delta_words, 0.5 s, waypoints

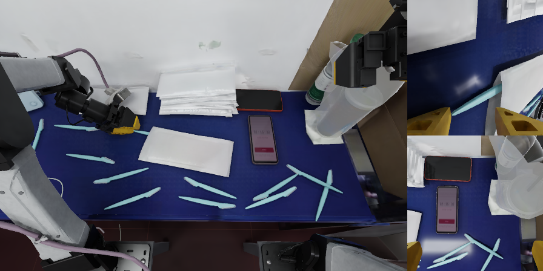R 271 242 230, -1 88 47, 100 0 1, 94. L -218 518 290, 70 71 -7, 71 -70 -9, 36. Camera 541, -1 89 45, 100 1 0

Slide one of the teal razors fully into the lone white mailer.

R right 0 tipaway 0 L right 28 up 6 near 9 tipnear 1 tipright 2 open 1
